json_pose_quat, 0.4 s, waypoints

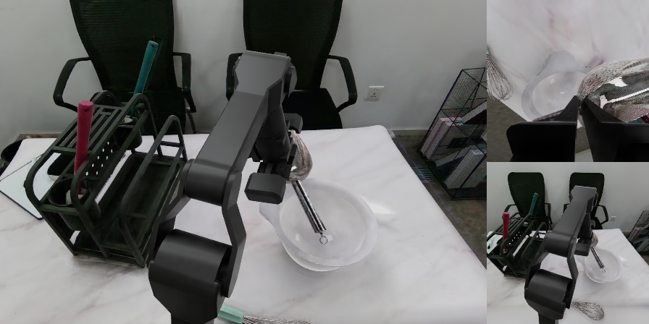R 317 201 218, 28 -7 -96, 76 62 18, 2. Camera 36 -80 642, 40 59 -70, 84 -55 1
{"arm": {"position": [0.317, 0.201, 0.218], "rotation": [0.143, 0.434, 0.889, 0.033], "gripper": 0.002}}

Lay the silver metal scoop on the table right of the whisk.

{"arm": {"position": [0.390, 0.119, 0.203], "rotation": [0.147, 0.378, 0.914, 0.004], "gripper": 0.000}}
